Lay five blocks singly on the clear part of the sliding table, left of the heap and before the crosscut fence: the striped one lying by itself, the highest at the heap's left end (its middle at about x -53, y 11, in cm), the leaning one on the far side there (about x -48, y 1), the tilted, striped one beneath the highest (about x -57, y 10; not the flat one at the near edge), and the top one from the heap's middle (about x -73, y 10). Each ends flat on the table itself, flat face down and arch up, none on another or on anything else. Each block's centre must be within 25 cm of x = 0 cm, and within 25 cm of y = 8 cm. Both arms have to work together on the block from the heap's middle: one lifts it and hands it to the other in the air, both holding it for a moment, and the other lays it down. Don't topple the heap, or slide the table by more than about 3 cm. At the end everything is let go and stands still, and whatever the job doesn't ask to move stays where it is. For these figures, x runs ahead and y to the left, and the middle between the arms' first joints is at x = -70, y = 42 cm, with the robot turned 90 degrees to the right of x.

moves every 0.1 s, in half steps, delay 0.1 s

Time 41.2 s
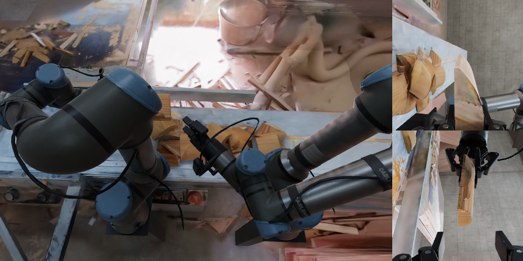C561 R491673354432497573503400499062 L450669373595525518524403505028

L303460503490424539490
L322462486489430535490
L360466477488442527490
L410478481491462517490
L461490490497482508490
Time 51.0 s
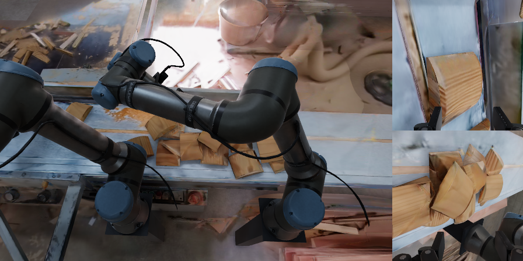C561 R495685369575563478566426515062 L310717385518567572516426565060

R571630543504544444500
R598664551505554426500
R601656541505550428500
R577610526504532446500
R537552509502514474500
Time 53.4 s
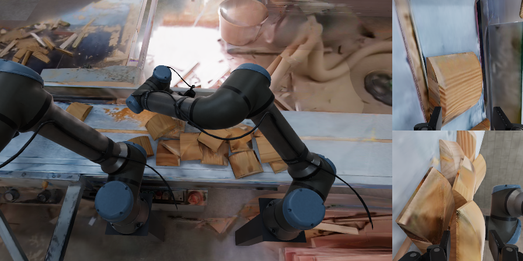C561 R520717376583522448522403494048 L310717385518567572516426565060

R509502495
R509500495
R507502497
R504500499
R504500499
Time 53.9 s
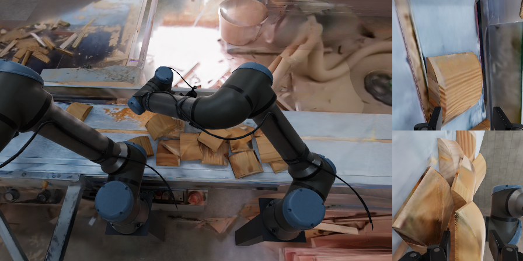C561 R521718375583522448522403494048 L310717385518567572516426565060

R507500497
R507500497
R507502497
R504500499
R504502499
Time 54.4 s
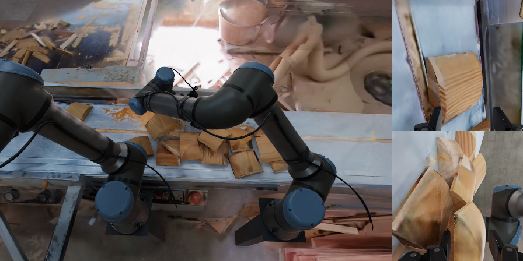C561 R522718374583522448522403493048 L310717385518567572516426565060

R504500499
R505502497
R505500497
R505500497
hold
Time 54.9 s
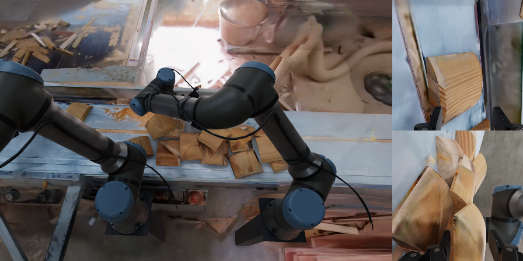C561 R523718373583522448522403493048 L310717385518567572516426565060

hold
hold
hold
R500496502500500500460
R500492502500500500460
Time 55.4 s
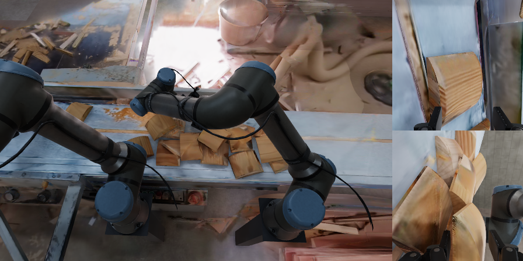C561 R524718373583522448522403493047 L310717385518567572516426565060

R500486502500500500460
R500484502502500500468
R502482502502500500470
R502482502500500500471
R502476502500500500472
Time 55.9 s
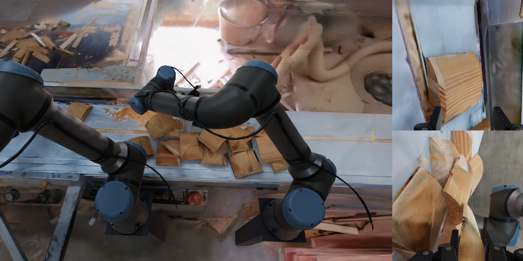C561 R524715373583522448522403493028 L310717385518567572516426565060

R500470502500500500472
R500464502500500500473
R500466502
R500466502
R500466502
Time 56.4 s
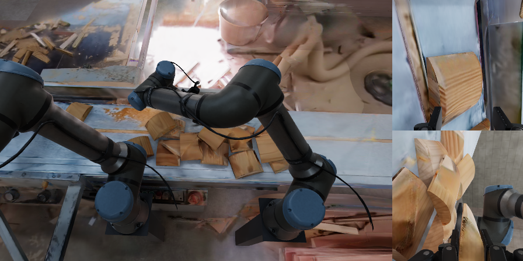C561 R524708374583522448522403493028 L310717385518567572516426565060

R500466500
R502466500
R502466502
R500464502
R500466502
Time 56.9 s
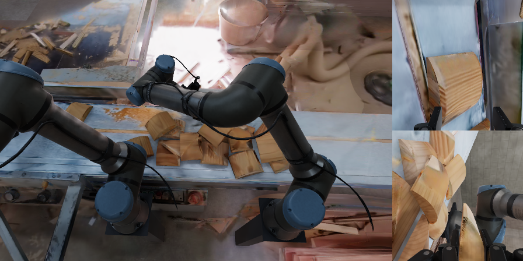C561 R524700374583522448522403493028 L310717385518567572516426565060

R500466502
R500466502
R500466502
R500478500
R500490500
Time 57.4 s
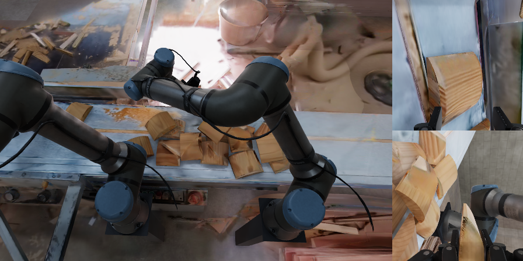C561 R524693374583522448522403493028 L310717385518567572516426565060

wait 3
R502496502
R508490503502494498490
R517480509503486494490
R527468512505478491490
R532460517506472489490
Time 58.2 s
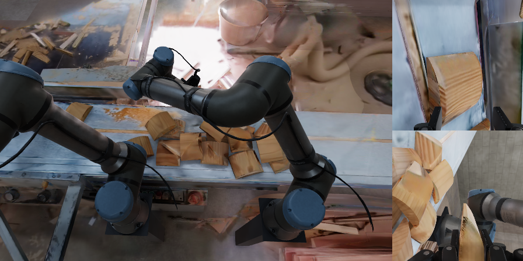C561 R527690375587521455520402493028 L310717385518567572516426565060

R537450524508466487490
R538442530509460483490
R537434538509454481490
R532428545511448483490
R525422552511442483490
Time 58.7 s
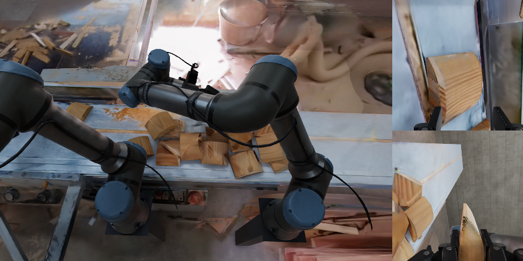C561 R535676383598511487510401491028 L310717385518567572516426565060

R516420559511438483490
R503420563511436483490
R488422565510432487490
R472424565510428489490
R456430562509426491490
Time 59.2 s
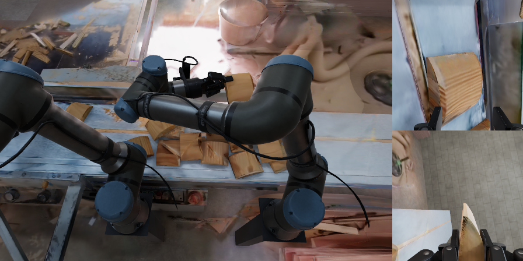C561 R535658397592499538505401487028 L310717385518567572516426565060

R441438556507424493490
R426448548505424495490
R414458534501424496490
R404468522498424498490
R396480505494424499490
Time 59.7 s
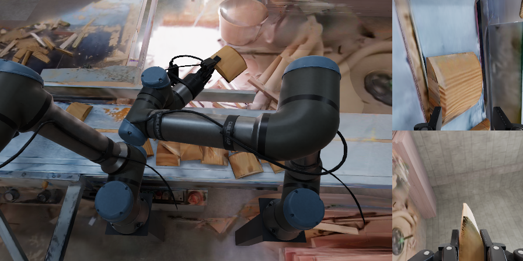C561 R518646407554494584509401488028 L310717385518567572516426565060

R392490492492426501490
R392500476490430501490
R396510462490434502490
R402518449486436502490
R412524440484440502490
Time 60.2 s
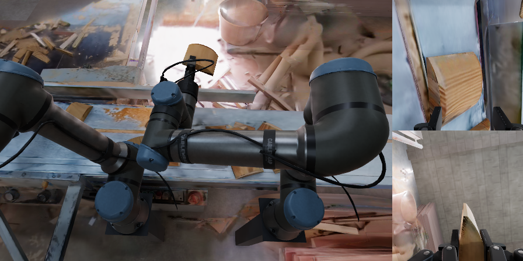C561 R494647402501502600513401502028 L310717385518567572516426565060

R421528434484446502490
R432530429484452502490
R442532429484456500490
R453530434484462500490
R464528442486468500490
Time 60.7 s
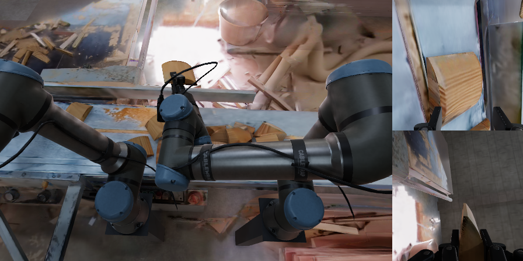C561 R479653386464515592509402519028 L310717385518567572516426565060

R473522452488474500490
R482518461492480499490
R489512476496490499490
R496506489
hold
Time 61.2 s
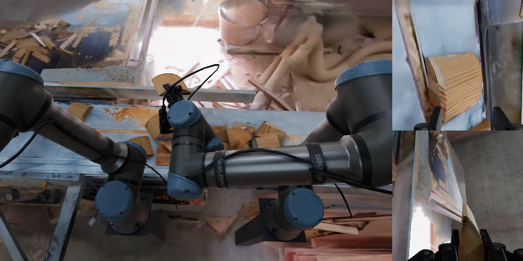C561 R475656379452520585506404526028 L310717385518567572516426565060

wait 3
R496504499498498500490
R492510503498494500490
R483520508496490497490
R474528512496484497490
R467534515496480497490
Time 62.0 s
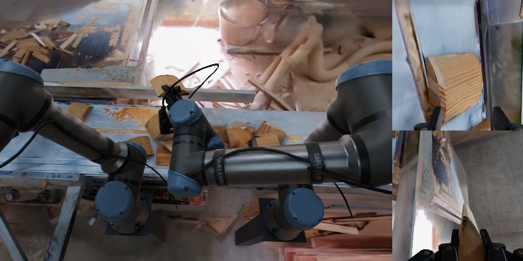C561 R473659380448522582503404528028 L310717385518567572516426565060

R461536517496474497490
R459540518498472498490
R459538516500468498490
R461534517502464500490
R466530513506462501490
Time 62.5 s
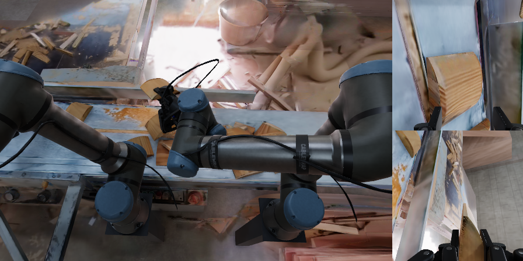C561 R463667383430524567496404529028 L310717385518567572516426565060

R472524512508460501490
R478518509514460502490
R489512506516460504490
R495508503519462505490
R506504499519464505490
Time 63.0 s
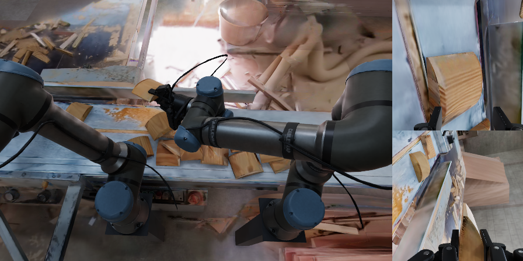C561 R459671385412516544491402517028 L310717385518567572516426565060

R512500498521466505490
R519500495521468507490
R521500493521472505490
R524502491519476505490
R522502491516480504490
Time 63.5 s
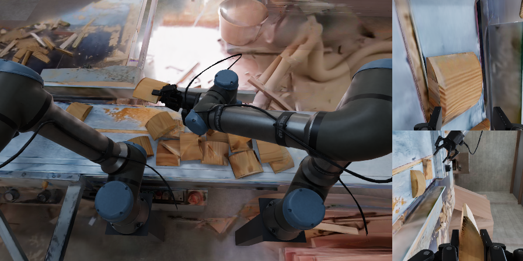C561 R462671384403507523493400498028 L310717385518567572516426565060

R519502495512484504490
R513500496508490501490
R506500499
hold
hold
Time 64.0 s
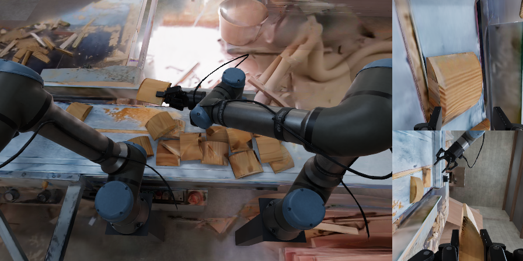C561 R465671383401504516494400492028 L310717385518567572516426565060

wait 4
L504502503500502500500
L518502513498508500500
L541504526498516498500
L565506540499524494500
L584504547499532492500
L605504554499540490500
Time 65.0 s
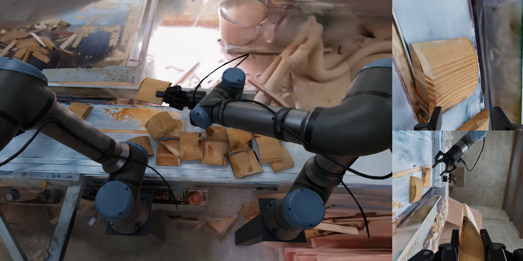C561 R465671383401504516494400492028 L320718391529567569522425563060

L625500557502546488500
L643496557502550486500
L658488554504556484500
L671480547505560482500
L680470539507562479500
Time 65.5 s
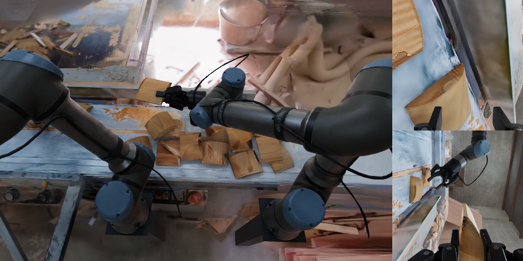C561 R465671383401504516494400492028 L353716403561560551537421549060

L686458527509562477500
L688448516512560473500
L685438505512560471500
L678428496513558470500
L669420489513556468500
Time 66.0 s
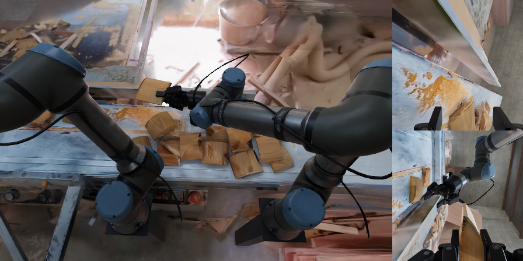C561 R465671383401504516494400492028 L395703406589541519536410523060

L656416481513550466500
L643414475511546465500
L627412472511542467500
L611414472509536469500
L595420476508530471500
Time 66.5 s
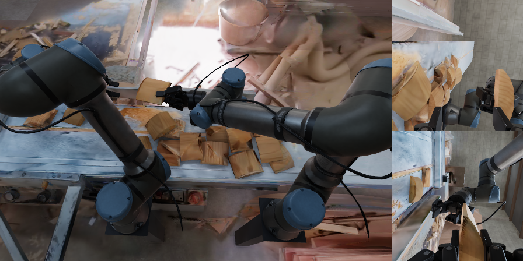C561 R465671383401504516495400492028 L427683401598515487516401504060

L578430477506524475500
L561442481505520479500
L542458486502514484500
L525474492501510490500
L510490498501504496500
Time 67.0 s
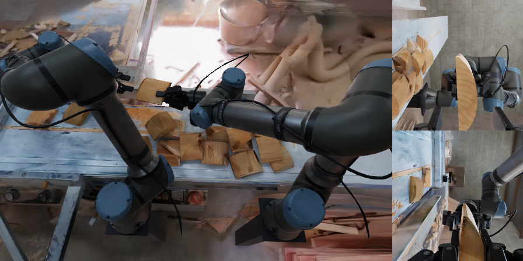C561 R465671383401504516495400492028 L440671397596501474501400500060

L504498499
hold
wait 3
L531502494497502504500
L587506483494504513500
L611508476494506515500
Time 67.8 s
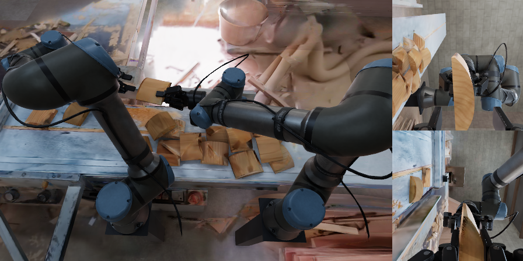C561 R465671383401504516495400492028 L446671396596502472503400501060

L573506483496504512500
L521502495
hold
hold
hold
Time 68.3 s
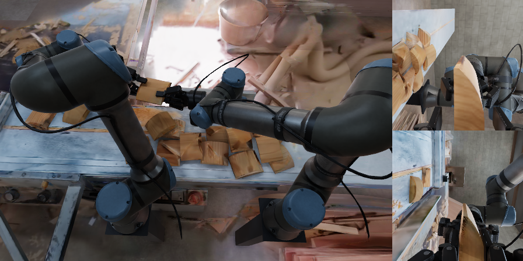C561 R465671383401504516495400492028 L455672394595507470508400503060

L500498500500500500460
L500498500500500500460
L500500500500500500460
L500500500500500500460
L500500500500500500469
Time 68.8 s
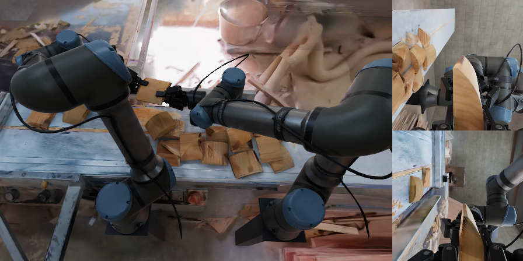C561 R465671383401504516494400492028 L455672394595507470508400503031

L500500500500500500469
L500500500500500500469
hold
R510494499500500500535 L492492503
R519486497500500500535 L481486505
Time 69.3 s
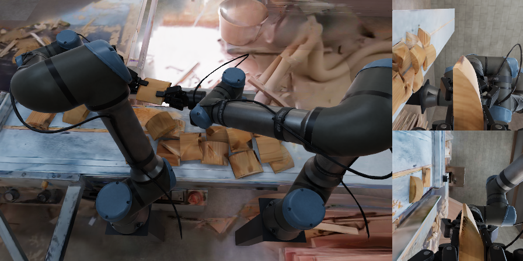C561 R465671383401504516495400492028 L455671394595507470508400503031

R529482496500502500535 L473482508
R527484494500500500525 L475484508
R517492496500500500513 L485490506
R507498497 L493496503
hold
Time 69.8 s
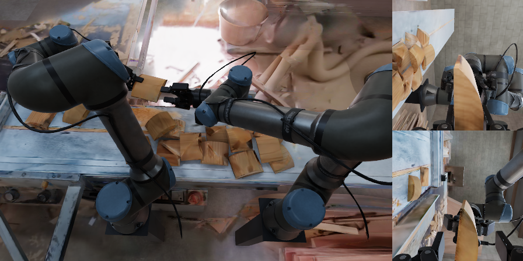C561 R469668382401504516495400492063 L451668395595507470508400503030

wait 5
L490504501500496502490
L465514503501486506490
L427528503504472513490
L391538502507460519490
L357546497508448525490
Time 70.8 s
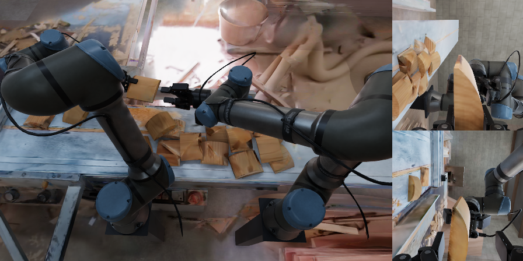C561 R470668382401504516495400492063 L439673396598514485514401502030

L332552487506438531490
L312554474505428533490
L302554459503424533490
L300550442503422533490
L309544427499424532490
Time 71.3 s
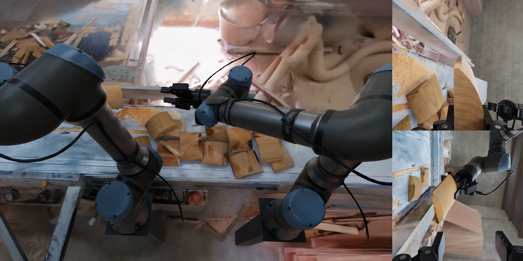C561 R470668382401504516495400492063 L397685389585537538535407513030

L324536417498428530490
L345528414498434526490
L374522419499444522490
L407514432498458516490
L444508455499474510490
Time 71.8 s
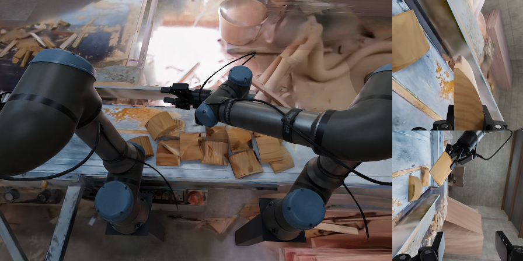C561 R470668382401504516495400492063 L363691371548552571542415533030

L477502480499488504490
L496500497
hold
hold
hold
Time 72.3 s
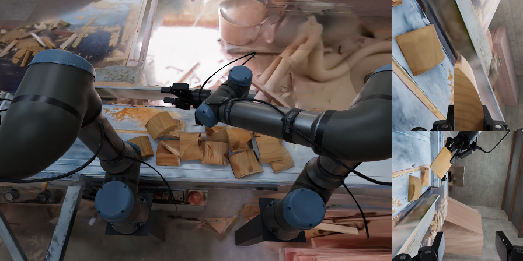C561 R470668382401504516495400492063 L360692368544552573541416536030

L486506498498498500490
L447524492492490499490
L391550482484478498490
L345574469479468495490
L322590460477462495490
L319598455479460495490
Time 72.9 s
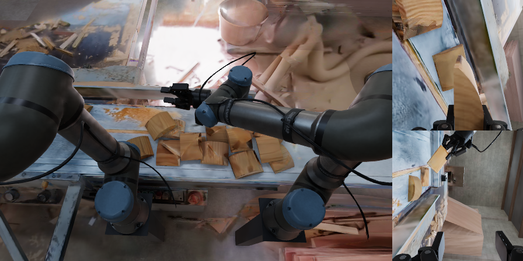C561 R470668382401504516495400492063 L336703364533560573532420552030

L333594455482460495490
L364580460486466496490
L411552471490478497490
L462524486496490499490
L489506494
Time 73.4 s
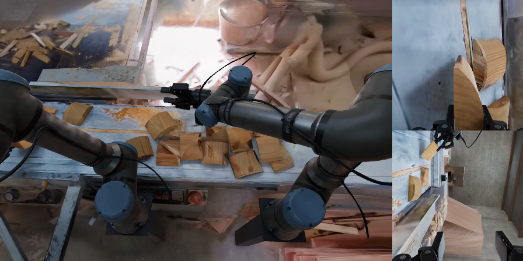C561 R470668382401504516495400492063 L309719356518567572516426565030

hold
hold
hold
hold
L497510492500500500530
L496518485500500500530
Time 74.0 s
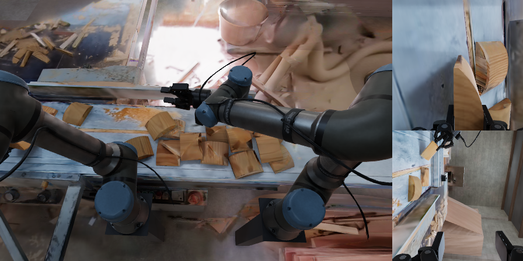C561 R470668382401504516495400492063 L309719356517567572516426565030

L495526479498500500530
L495526479498500500522
L497528479500500498510
L497528479
L497528479
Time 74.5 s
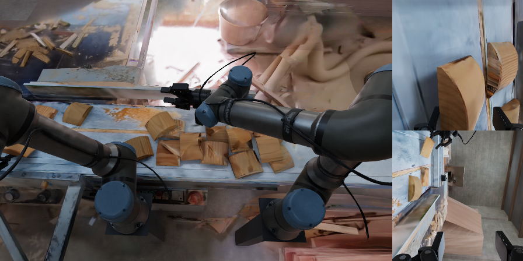C561 R470668382401504516495400492063 L308725351518567572516426565060

L495526479
L496516475
L494508473
L495500481
L496490487
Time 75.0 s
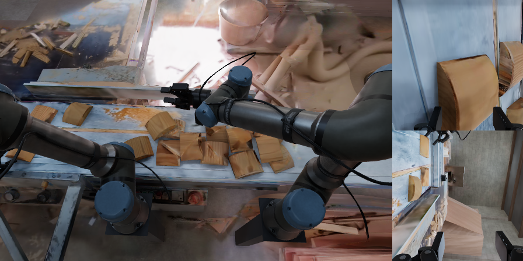C561 R470668382401504516495400492063 L306728346518567572516425565060

L499480490
L498470488
L498468490
L498466490
L498466490
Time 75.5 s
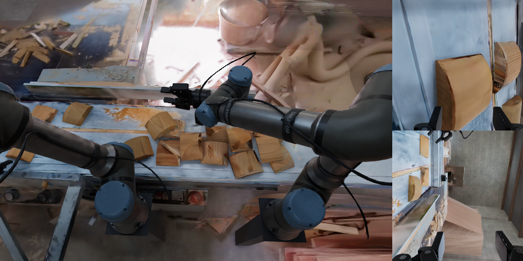C561 R470668382401504516495400492063 L306722344518567572516425565060

L498466490
L497474493
L499486496
L498494498
hold
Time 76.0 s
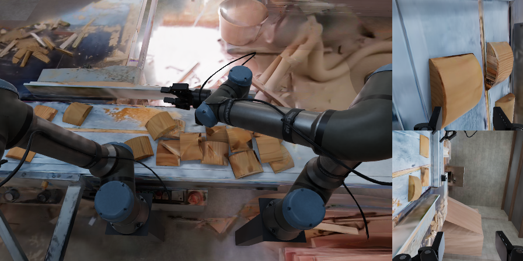C561 R470668382401504516495400492063 L306718342518567572516425565060

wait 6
R523500526500506500500
R582500587500522500500
R666500660500544500500
R739500701500558500500
R670500634500540500500
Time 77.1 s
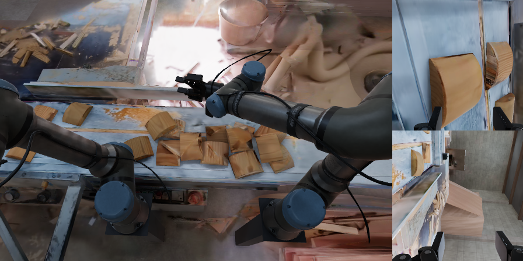C561 R494668405408504538493400493063 L306717342518567572516425565060

R679500615500538500500
R676500595500538500500
R688500596500540500500
R587500539500518500500
R523500509
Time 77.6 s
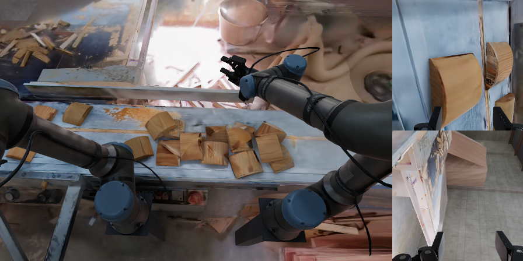C561 R530668426421504561492400495063 L306717342518567572516425565060

hold
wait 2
L511498510498502500500
L539490534494508499500
L585480571486518498500
L635470601481528495500
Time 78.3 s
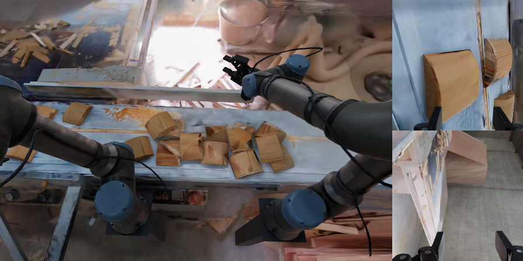C561 R530668426421504561492400495063 L312716347521569569519428567060

L679464615474538496500
L722460614470544498500
L754460600465548501500
L778464573461550504500
L787472538460552510500
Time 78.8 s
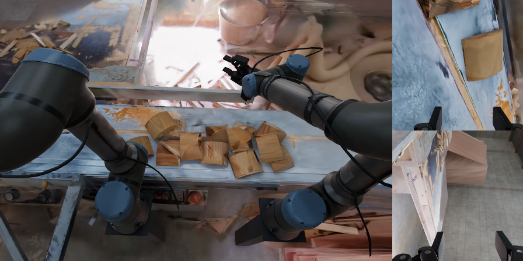C561 R530668426421504561492400495063 L362707371540583539542445572060

L785480498461554517500
L771490461463552521500
L745498429466550525500
L712506406470546528500
L676512392476544529500
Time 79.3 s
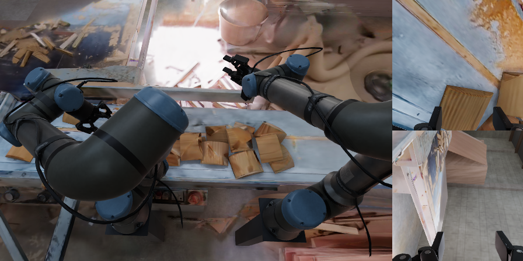C561 R530668426421504561492400495063 L421704362532595498577475559060

L637518391481540530500
L602520398486534526500
L572520411491528523500
L548516432493520517500
L528512458496514512500
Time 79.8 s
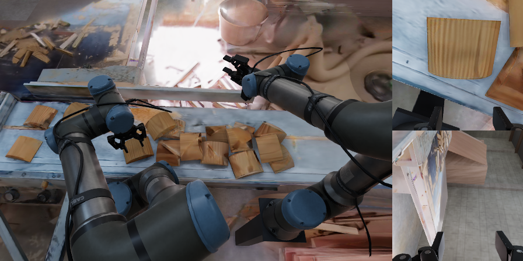C561 R530668426421504561492400495063 L444708341510598482592498539060

L513506482497506504500
L503504494
hold
hold
hold
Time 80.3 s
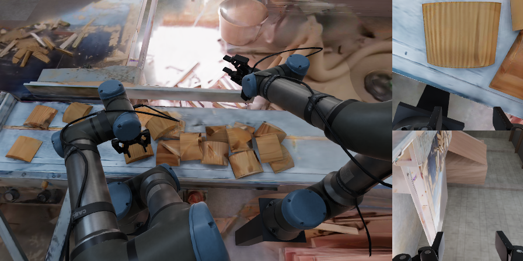C561 R530668426421504561492400495063 L445708338507598481593500536060

hold
L500514498
L498524498
L498532498
L496532499
L496534499
L496534499
